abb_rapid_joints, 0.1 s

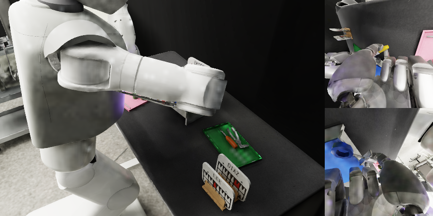R joints 88 -41 -25 101 -106 9 -1, 366 -34 113, -9 8 -99, -77 -63 3, 16, tips -47 -81 194, -45 -104 194, -30 -74 98, -9 -79 96, 11 -86 85. L joints 118 -19 -66 119 2 -37 -17, 286 57 108, -31 -49 -81, 66 51 -56, 9, tips -45 86 191, -46 105 194, -25 80 101, -5 81 94, 14 86 83. Camera -126 -782 819, 40 66 -63, 86 -52 0
T_ROB_R: MoveAbsJ [88.5,-40.8,-25.0,101.0,-105.9,8.8,-1.3], vmax, fine, tool0;
T_ROB_R: g_MoveTo 15.6;
T_ROB_R: Set_thumb [-47.4,-81.2,194.0];
T_ROB_R: Set_index [-44.9,-104.3,193.7];
T_ROB_R: Set_middle [-30.0,-74.0,98.1];
T_ROB_R: Set_ring [-8.9,-79.4,95.8];
T_ROB_R: Set_little [11.0,-86.2,84.6];
T_ROB_L: MoveAbsJ [118.5,-18.8,-65.6,119.5,2.2,-37.1,-16.6], vmax, fine, tool0;
T_ROB_L: g_MoveTo 8.9;
T_ROB_L: Set_thumb [-45.1,85.6,191.5];
T_ROB_L: Set_index [-46.3,105.0,193.9];
T_ROB_L: Set_middle [-25.1,79.8,101.0];
T_ROB_L: Set_ring [-4.6,81.4,93.7];
T_ROB_L: Set_little [13.6,86.1,83.2];

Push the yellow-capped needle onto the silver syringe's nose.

T_ROB_R: g_MoveTo 0.0;
T_ROB_R: Set_thumb [-47.6,-80.8,194.2];
T_ROB_R: Set_ring [-9.0,-79.5,95.7];
T_ROB_L: MoveAbsJ [118.8,-19.3,-66.3,120.2,1.9,-37.3,-16.4], vmax, fine, tool0;
T_ROB_L: g_MoveTo 0.0;
